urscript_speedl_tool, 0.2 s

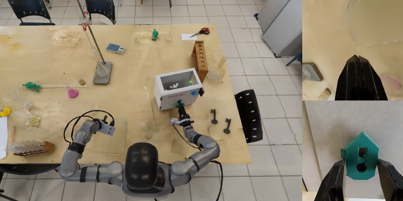R 173 899 400, -23 2 97, -2 -100 1, 38. L -267 871 284, 18 91 39, -37 42 -83, 0. Camera 1024, -1 90 44, 100 1 0

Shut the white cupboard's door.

speedl(in_tool([-0.002, 0.000, 0.000, 0.00, -0.01, -0.01]), a=5) # right
rq_move(172) # right
speedl(in_tool([-0.147, 0.126, -0.061, -0.43, -0.32, -0.19]), a=5) # left
rq_move(255) # left
